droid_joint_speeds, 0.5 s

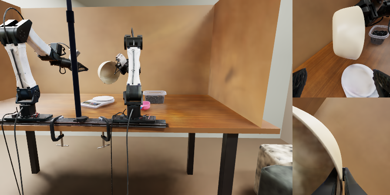R joints 6 117 68 56 -49 -34, 514 -67 257, 57 82 9, 59 -48 65, 4. L joints 0 79 48 9 48 27, 388 130 248, 63 -74 -25, -78 -60 -17, 96. Camera -767 -351 290, 98 6 -20, 6 -100 0

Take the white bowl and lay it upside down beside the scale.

[0.05, 0.06, 0.07, -0.01, -0.01, 0.01, 1.00, -0.07, 0.09, 0.05, 0.03, -0.04, -0.01, 0.00]
